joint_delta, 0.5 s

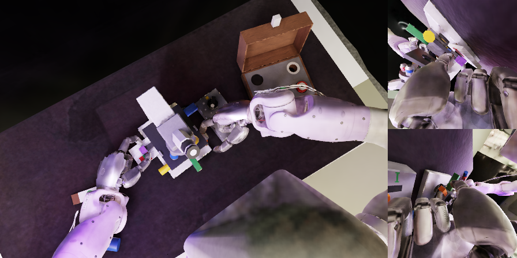R joints 34 -62 35 113 -82 18 -15, 335 -80 88, -30 63 -71, -93 -4 36, 36, tips -58 -72 198, -52 -113 197, -28 -76 100, -9 -79 93, 10 -87 83. L joints 73 -47 -29 85 -53 -36 22, 431 97 53, 6 -83 -56, 100 7 0, 32, tips -51 75 197, -49 115 197, -23 75 103, -3 77 97, 16 85 87. Camera 247 38 952, 17 -11 -98, -54 -84 0

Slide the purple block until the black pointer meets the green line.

R499499500500500500502502t500500500i500500500 L500500501500500500499473t504507497i502494498
